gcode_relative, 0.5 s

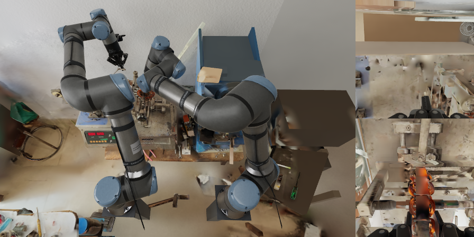R 570 187 412, -1 37 -93, -100 -5 -1, 31. L 703 343 420, -21 -18 -96, 8 -98 17, 0. Camera -149 -29 1244, 52 3 -85, 3 -100 -2

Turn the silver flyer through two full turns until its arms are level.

T1 G91 G1 X0.0 Y0.0 Z0.0 A0.0 B0.0 C0.0 S0.1
T2 G91 G1 X-117.3 Y-9.3 Z72.2 A1.2 B-17.2 C-0.2 S0.0
